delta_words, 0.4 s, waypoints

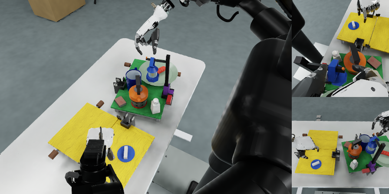R 4 463 609, 2 66 -75, -98 15 11, 42, tips -17 113 201, -17 171 214, -29 117 165, -49 121 160, -70 124 156. L -123 637 301, 19 97 12, -16 -9 98, 64, tips 18 89 206, 19 181 207, 30 114 157, 51 119 153, 72 124 149. Camera 697, 0 77 64, 100 0 0

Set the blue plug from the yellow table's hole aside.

R left 39 down 55 near 61 tipaway 22 ccw 13 tipleft 8 close 3 L right 46 down 12 near 2 tipnear 6 cw 9 tipleft 2 open 7t500500500i500500500
